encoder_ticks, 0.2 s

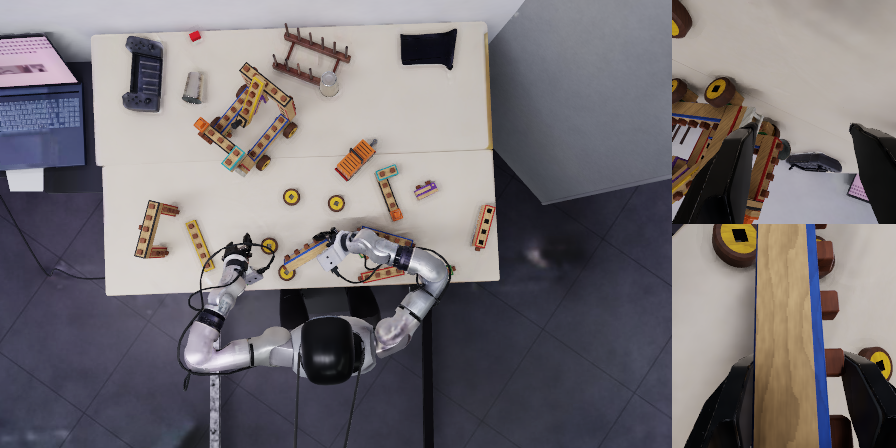R joints -78 -55 71 -18 28 14 42, 250 20 113, 1 69 -72, 80 43 42, 43. L joints -40 113 -49 -33 35 -7 -33, 280 243 123, 63 1 -78, -36 89 -29, 51. Camera 240 -24 1505, 5 -1 -100, -9 -100 0
1159,1425,2851,1839,2362,2202,2525,43,1587,3332,1496,1670,2449,1970,1678,51

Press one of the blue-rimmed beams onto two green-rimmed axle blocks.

1139,1323,2836,1837,2265,1942,2639,0,1540,3278,1550,1647,2419,1827,1718,51
